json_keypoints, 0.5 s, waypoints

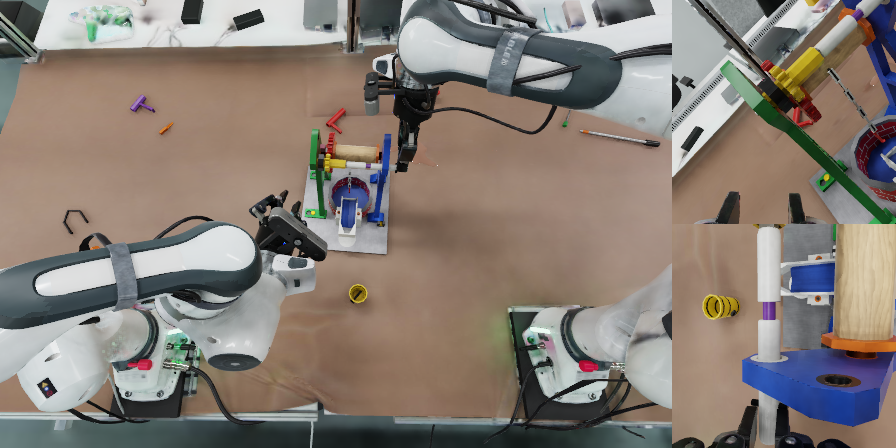R 347 -102 292, -44 4 -90, 89 -8 -45, 13. L 265 143 280, 88 -11 -46, -41 -68 -61, 31. Camera -10 28 930, 33 2 -94, 0 -100 -3
{"right": {"points": [400.2, -106.6, 399.5, 332.1, -100.1, 299.5, 361.8, -102.9, 284.7]}, "left": {"points": [159.9, 156.3, 336.0, 254.9, 125.3, 265.0, 275.7, 159.7, 295.9]}}

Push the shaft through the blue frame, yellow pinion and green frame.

{"right": {"points": [407.8, -103.9, 395.1, 339.9, -97.9, 295.8, 357.4, -99.6, 285.8]}, "left": {"points": [159.9, 156.2, 336.2, 255.1, 125.4, 265.4, 275.6, 159.3, 295.9]}}
